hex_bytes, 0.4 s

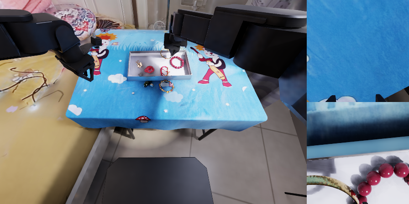R 97 423 526, -3 99 15, 100 4 -7, 3. L -238 346 305, 0 100 1, 83 0 -56, 29. Base. Camera 469, 0 87 50, 100 0 0

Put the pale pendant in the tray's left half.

8007FF81780C7FE809DBA800800800800800800B2A800800800
